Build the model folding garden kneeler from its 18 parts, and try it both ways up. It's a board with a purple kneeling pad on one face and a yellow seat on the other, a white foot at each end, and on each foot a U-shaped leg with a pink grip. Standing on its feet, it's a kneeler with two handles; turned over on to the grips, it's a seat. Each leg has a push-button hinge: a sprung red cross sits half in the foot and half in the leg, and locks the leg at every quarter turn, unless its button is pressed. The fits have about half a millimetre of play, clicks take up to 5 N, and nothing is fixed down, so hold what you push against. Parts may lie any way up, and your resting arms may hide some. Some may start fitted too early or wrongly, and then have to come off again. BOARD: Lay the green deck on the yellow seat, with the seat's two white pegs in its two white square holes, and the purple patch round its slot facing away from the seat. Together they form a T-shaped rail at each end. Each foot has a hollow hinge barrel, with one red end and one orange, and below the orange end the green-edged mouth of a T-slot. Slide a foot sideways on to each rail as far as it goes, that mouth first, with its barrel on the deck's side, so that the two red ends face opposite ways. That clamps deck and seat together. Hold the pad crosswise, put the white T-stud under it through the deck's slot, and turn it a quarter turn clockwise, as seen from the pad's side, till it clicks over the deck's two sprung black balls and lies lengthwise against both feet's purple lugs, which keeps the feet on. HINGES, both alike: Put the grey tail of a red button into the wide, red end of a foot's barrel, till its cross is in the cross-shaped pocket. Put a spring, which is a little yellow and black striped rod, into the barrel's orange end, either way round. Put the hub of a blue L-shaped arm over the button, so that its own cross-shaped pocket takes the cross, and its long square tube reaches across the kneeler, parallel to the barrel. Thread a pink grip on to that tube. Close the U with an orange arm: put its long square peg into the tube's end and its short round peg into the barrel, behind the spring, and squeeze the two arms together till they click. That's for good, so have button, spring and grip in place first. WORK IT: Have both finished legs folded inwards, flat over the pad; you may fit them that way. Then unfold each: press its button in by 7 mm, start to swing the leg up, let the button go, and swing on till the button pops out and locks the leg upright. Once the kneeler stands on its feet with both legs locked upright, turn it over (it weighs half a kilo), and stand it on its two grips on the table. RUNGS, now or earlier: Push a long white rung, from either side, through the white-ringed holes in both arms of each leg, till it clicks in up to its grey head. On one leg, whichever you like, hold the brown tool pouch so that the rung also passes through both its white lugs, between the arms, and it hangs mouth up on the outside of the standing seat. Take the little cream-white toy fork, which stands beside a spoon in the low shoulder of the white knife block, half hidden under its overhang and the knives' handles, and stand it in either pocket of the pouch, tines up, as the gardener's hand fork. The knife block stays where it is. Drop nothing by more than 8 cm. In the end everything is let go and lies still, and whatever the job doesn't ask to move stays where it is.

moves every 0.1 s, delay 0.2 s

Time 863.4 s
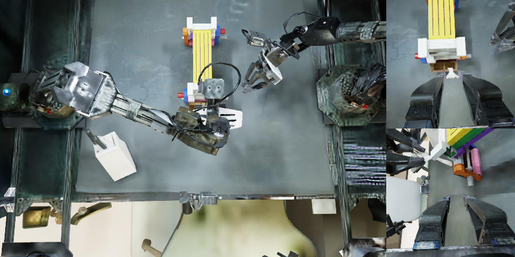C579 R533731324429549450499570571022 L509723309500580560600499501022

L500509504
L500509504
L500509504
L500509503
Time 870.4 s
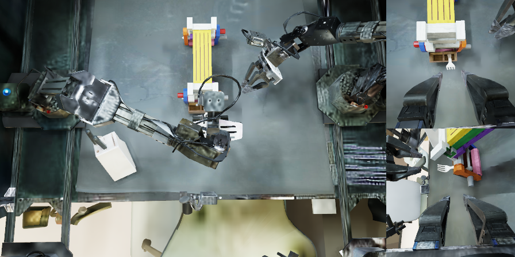C579 R533731324429549450499570571022 L509724302500580560600499501034

hold
hold
hold
hold
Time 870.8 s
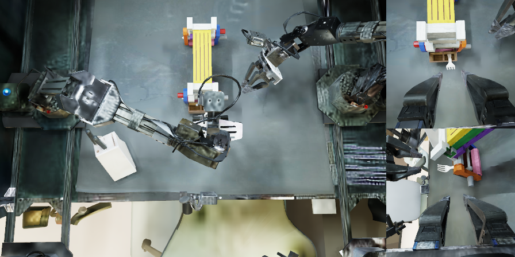C579 R533731324429549450499570571022 L509724302500580560600499501034

done
